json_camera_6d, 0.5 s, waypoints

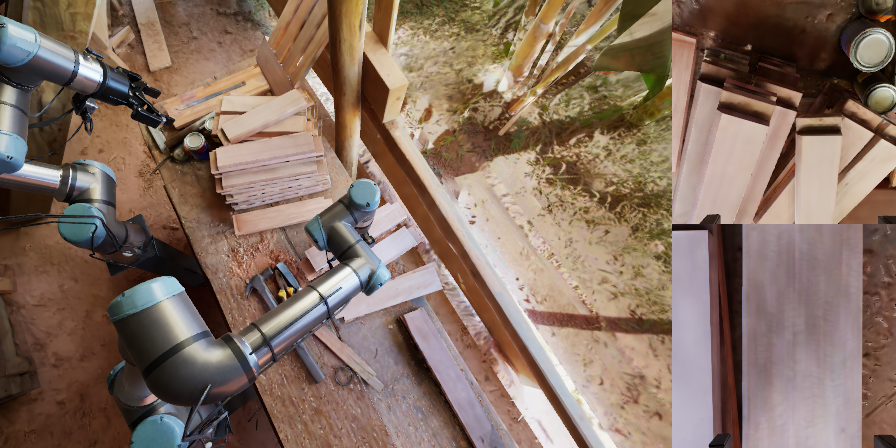R 64 29 1053, 0 31 95, -52 -81 27, 81. L -422 -285 829, 40 5 91, -50 -82 27, 88. Camera 1100, 0 -31 -95
{"right": {"position": [0.064, 0.029, 1.053], "rotation": [-0.854, 0.493, -0.165, -0.520, -0.812, 0.265], "gripper": 0.081}, "left": {"position": [-0.422, -0.285, 0.829], "rotation": [-0.765, 0.565, 0.308, -0.502, -0.823, 0.266], "gripper": 0.088}}

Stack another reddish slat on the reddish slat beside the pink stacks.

{"right": {"position": [0.066, 0.037, 1.082], "rotation": [-0.854, 0.495, -0.163, -0.521, -0.811, 0.266], "gripper": 0.081}, "left": {"position": [-0.422, -0.285, 0.829], "rotation": [-0.765, 0.566, 0.308, -0.502, -0.823, 0.266], "gripper": 0.088}}
